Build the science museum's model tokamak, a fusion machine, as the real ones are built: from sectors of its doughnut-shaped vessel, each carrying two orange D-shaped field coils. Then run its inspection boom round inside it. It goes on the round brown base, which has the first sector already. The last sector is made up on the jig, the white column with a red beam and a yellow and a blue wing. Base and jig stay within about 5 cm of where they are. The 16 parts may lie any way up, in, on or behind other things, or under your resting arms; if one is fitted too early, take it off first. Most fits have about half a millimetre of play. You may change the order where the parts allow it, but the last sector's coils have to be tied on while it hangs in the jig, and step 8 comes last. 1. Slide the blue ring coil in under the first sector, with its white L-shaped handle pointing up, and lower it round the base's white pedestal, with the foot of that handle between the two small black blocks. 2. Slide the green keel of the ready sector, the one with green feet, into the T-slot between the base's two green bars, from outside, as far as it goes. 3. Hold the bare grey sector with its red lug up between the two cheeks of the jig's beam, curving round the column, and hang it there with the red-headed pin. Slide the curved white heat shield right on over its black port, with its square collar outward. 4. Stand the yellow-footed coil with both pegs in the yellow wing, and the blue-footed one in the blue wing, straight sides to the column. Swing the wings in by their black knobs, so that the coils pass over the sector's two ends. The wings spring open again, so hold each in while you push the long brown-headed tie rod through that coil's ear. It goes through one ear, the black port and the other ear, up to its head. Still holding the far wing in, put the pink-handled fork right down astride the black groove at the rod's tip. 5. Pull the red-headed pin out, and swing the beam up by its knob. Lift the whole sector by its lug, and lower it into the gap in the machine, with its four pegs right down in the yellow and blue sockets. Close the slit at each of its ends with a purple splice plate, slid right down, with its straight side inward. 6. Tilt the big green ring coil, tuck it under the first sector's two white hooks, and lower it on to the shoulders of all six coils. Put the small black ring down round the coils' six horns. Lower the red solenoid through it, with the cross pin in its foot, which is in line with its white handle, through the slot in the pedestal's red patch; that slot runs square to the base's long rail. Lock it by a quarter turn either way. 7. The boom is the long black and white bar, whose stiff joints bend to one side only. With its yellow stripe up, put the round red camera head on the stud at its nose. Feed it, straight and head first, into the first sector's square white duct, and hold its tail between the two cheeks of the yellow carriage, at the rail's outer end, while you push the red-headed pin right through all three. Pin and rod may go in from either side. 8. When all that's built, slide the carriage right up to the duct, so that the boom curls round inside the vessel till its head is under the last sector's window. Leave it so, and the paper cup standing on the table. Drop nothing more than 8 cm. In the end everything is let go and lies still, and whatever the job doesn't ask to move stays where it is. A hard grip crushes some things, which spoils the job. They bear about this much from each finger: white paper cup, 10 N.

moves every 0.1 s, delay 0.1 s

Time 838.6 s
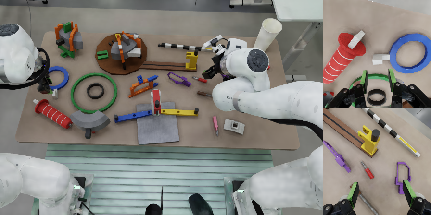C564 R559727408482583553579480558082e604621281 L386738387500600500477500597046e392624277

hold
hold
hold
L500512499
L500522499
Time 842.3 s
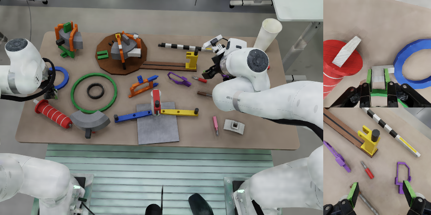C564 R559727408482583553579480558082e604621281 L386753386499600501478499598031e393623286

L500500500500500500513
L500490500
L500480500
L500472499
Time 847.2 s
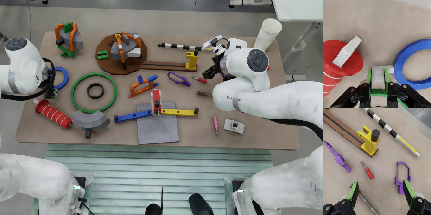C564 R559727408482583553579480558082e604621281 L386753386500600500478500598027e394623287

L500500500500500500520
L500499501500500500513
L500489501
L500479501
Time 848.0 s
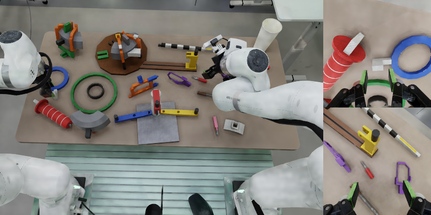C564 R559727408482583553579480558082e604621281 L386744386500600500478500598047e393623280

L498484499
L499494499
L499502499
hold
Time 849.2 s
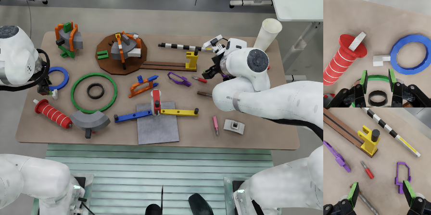C564 R559727408482583553579480558082e604621281 L386741386500600500478500598047e393624277

L500515501
L500509501
L500509500
L500513500
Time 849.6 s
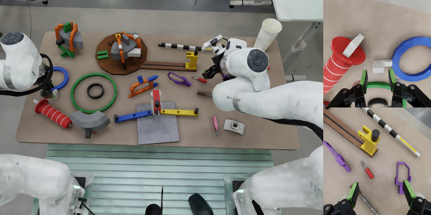C564 R559727408482583553579480558082e604621281 L386747386499600500478500598047e394623282

L500511501
L500508501
L501505500
L501506500
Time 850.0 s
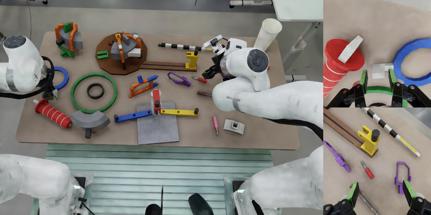C564 R559727408482583553579480558082e604621281 L386751386499600500478500598047e394623285

L501507500
L501509501
L501506501
hold
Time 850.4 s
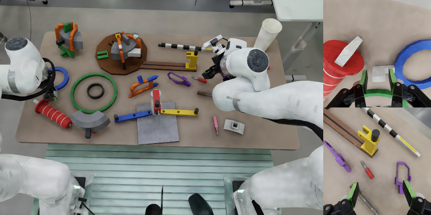C564 R559727408482583553579480558082e604621281 L386753386499600500478500598047e394623286

hold
L501500500500500500460
L500500500500500500460
L500500500500500500460
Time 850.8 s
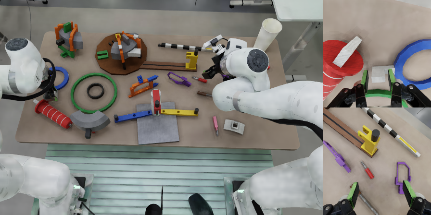C564 R559727408482583553579480558082e604621281 L386754386500600500478500598039e394623287

L500500500500500500466
L500500500500500500472
L500500500500500500472
L500500500500500500472
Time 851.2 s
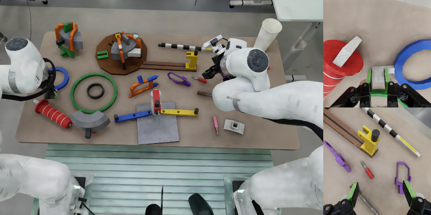C564 R559727408482583553579480558082e604621281 L386754386500600500478500598027e394623287

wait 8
L500500500500500500520
L499500500500500500520
L499500500500500500520
L500500500500500500513
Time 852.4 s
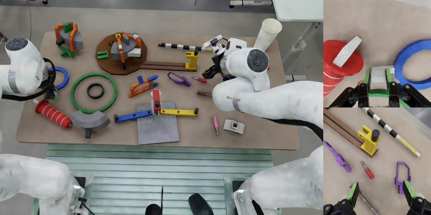C564 R559727408482583553579480558082e604621281 L386754386500600500478500598039e394623287

L500490500
L500480500
L500472499
L499474498
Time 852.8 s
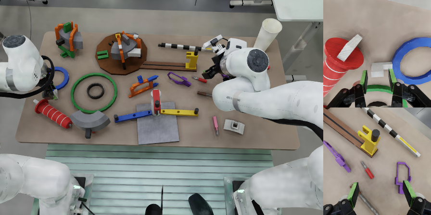C564 R559727408482583553579480558082e604621281 L386748386500600500478500598047e394623283

L499477499
L499476499
L499485499
L499495499
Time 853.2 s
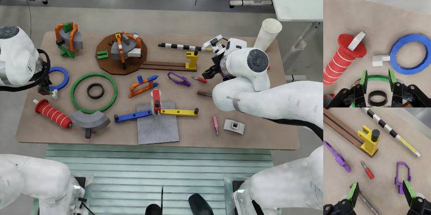C564 R559727408482583553579480558082e604621281 L386739386500600500478500598047e393624277

L499504500
L499502501
hold
hold
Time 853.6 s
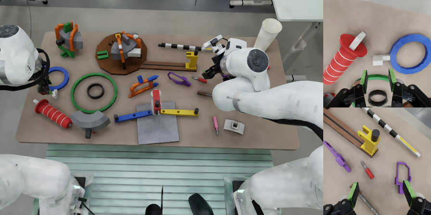C564 R559727408482583553579480558082e604621281 L386739386500600500478500598047e393624277

hold
hold
L500512499
L500522499501500500500
L500527501
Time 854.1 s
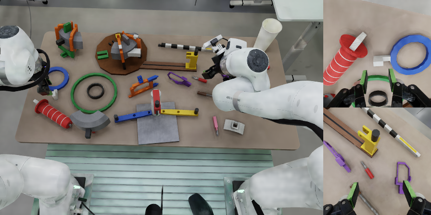C564 R559727408482583553579480558082e604621281 L386741385500600500478500598047e394624277

L500515502
L500509501
L500509501
L500513501
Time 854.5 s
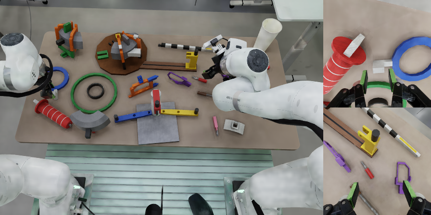C564 R559727408482583553579480558082e604621281 L386747385499600501478499598047e394623281

L500511502
L500508501
L500505500
L500506501
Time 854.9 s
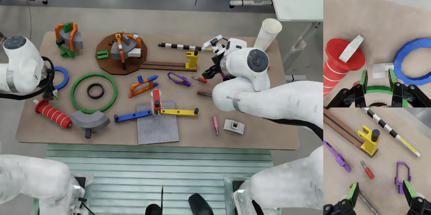C564 R559727408482583553579480558082e604621281 L386751386499600501478499598047e394623284

L500507501
L501509501
L501506501
L501502501
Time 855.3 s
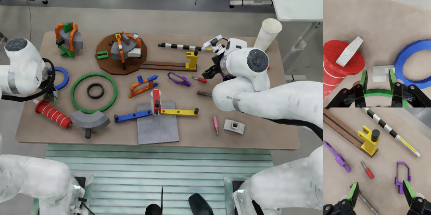C564 R559727408482583553579480558082e604621281 L386753385499600501478499598047e394623286

hold
L501500501500500499460
L501500501500500499460
L501501501500500500460
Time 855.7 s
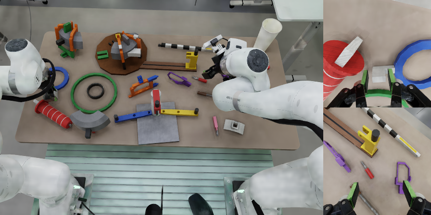C564 R559727408482583553579480558082e604621281 L386753386499600501478499598039e394623286

L500501500500500500466
L500501500500500500472
L500501500500500500473
L500501500500500500473
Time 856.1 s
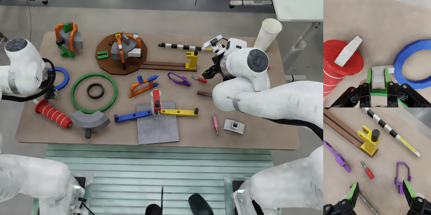C564 R559727408482583553579480558082e604621281 L386753386500600501478499598027e394623286

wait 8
L500500500500500500520
L500500500500500500520
L500500500500500500520
L500499500500500500513
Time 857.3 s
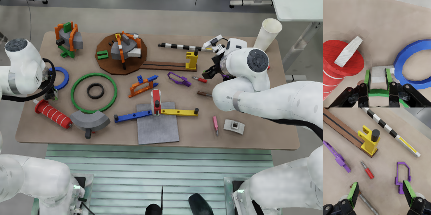C564 R559727408482583553579480558082e604621281 L386754386499600501478499598039e394623286

L500488500
L500479500
L500472499
L500474498
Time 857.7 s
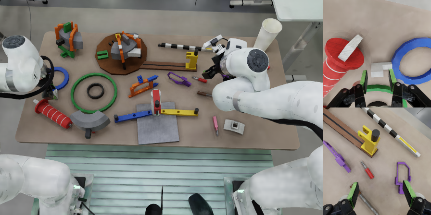C564 R559727408482583553579480558082e604621281 L386748386500600501478499598047e394623283

L499476499
L499475499
L499484498
L500494498
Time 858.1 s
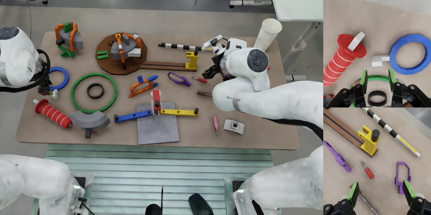C564 R559727408482583553579480558082e604621281 L386739386500600501478499598047e394624277

L500502499
hold
hold
hold
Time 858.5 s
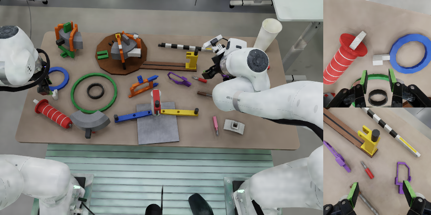C564 R559727408482583553579480558082e604621281 L387738386500600501478499598047e394624276

hold
hold
hold
L499512500501500500505
L500522501500500500505
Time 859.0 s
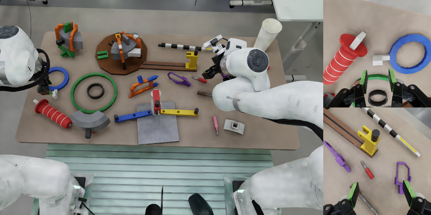C564 R559727408482583553579480558082e604621281 L386739386500600501478499598048e394624277

L500527501
L500514502
L501508501
L501509500
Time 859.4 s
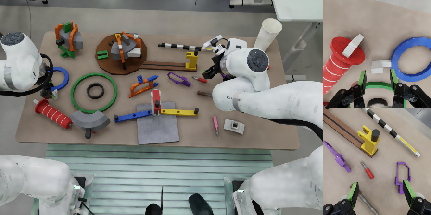C564 R559727408482583553579480558082e604621281 L386746386499600500478499598052e395623282

L501513500
L501511501
L501508500
L501504500
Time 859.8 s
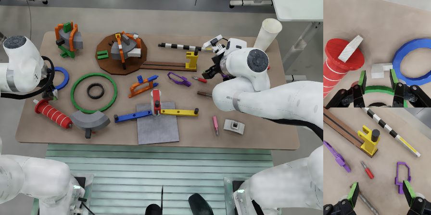C564 R559727408482583553579480558082e604621281 L386750386499600500478499598052e395623284

L501505501
L501506501
L501508501
L501506500
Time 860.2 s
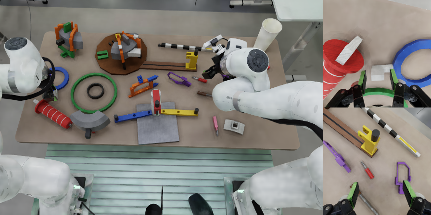C564 R559727408482583553579480558082e604621281 L386753386499600500478499598052e395623286

L501502500
hold
L501500500501500499460
L501500500501500499460
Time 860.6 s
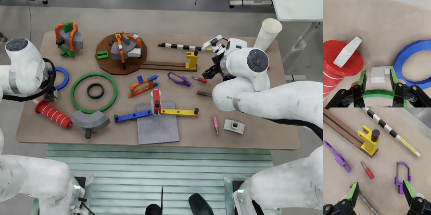C564 R559727408482583553579480558082e604621281 L386754386499600501478499598051e395623287

L501500500500500500460
L501500500500500500461
L501500500500499500471
L499500500500499500472
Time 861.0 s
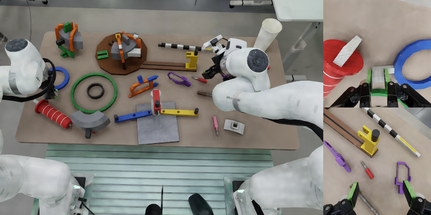C564 R559727408482583553579480558082e604621281 L386754386500600501478499597027e395623286

L499500500500500500472
L500500500500500500472
hold
hold
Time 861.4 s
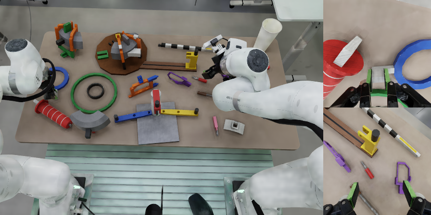C564 R559727408482583553579480558082e604621281 L386754386500600501477499597027e395623286

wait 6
L500492500
L499485500
L500471500
L500465499500502500490
L501452502500508500490
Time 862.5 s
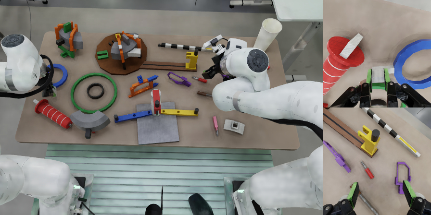C564 R559727408482583553579480558082e604621281 L387746386500600501478499597027e394623281

L501444504499513501490
L505436514499520501490
L510436521499526501490
L514444535499531500490
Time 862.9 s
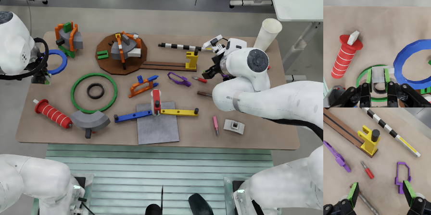C564 R559727408482583553579480558082e604621281 L388723390499600502502498600027e394624274

L515451542498535500490
L517463551498538500490
L518470553499540500490
L518481555499540499490
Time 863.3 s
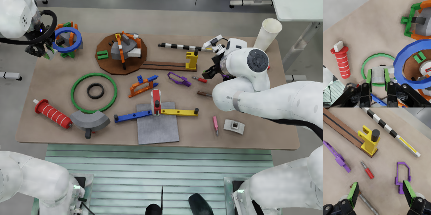C564 R559727408482583553579480558082e604621281 L396704408499600501553499585027e395623288

L517488555499540499490
L517498557499540500490
L517502557499539500490
L517510556499539500490
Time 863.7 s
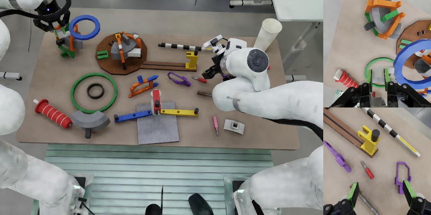C564 R559727408482583553579480558082e604621281 L404701431500600501592499540027e401626310

L518515556499540500490
L519525555499540500490
L520531553499539500490
L520539549500535500490
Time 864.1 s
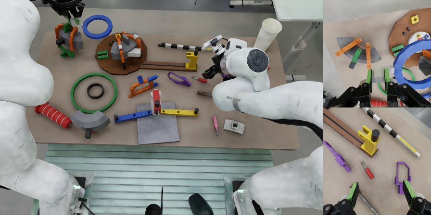C564 R559727408482583553579480558082e604621281 L412711454500600500598500481027e409637333

L521543545500533500490
L522548537500528500490
L523551533500524500490
L520545523500517500490
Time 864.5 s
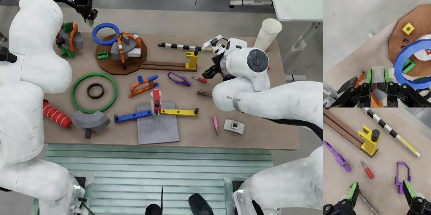C564 R559727408482583553579480558082e604621281 L421731471500600500580500440027e412653351

L517538517500512500490
L510523509500508500490
L506515507500505501490
L501504503
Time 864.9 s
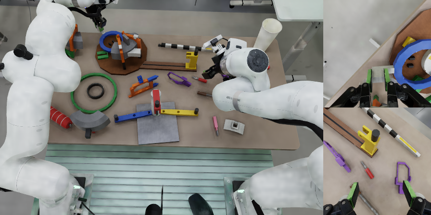C564 R559727408482583553579480558082e604621281 L428746477501600499569499427027e414664359

hold
L498497499
L498498499
hold
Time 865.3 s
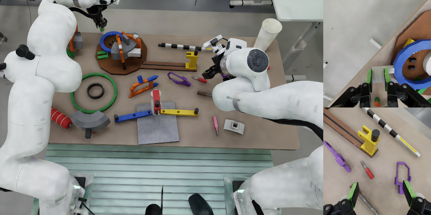C564 R559727408482583553579480558082e604621281 L428747478500600499568499426027e414665359

hold
hold
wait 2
L506498494
L511497488
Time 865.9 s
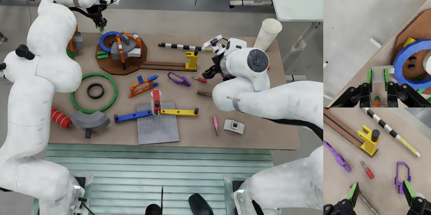C564 R559727408482583553579480558082e604621281 L428746477500600499568499426027e414664359

L515497484502500501490
L513498485
L507501491
L505500494
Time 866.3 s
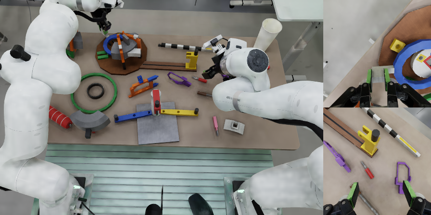C564 R559727408482583553579480558082e604621281 L434745471499600500568501426027e416657354

L505499494502500501490
L508498491
L508498491502500502490
L504499495
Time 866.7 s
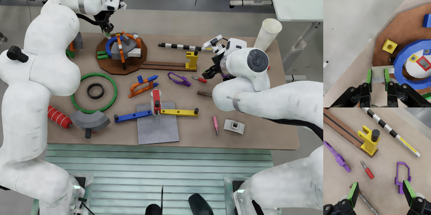C564 R559727408482583553579480558082e604621281 L437744468498600502568503426027e418654351

L501501498
L502500497501500501490
L503499496
L506498495
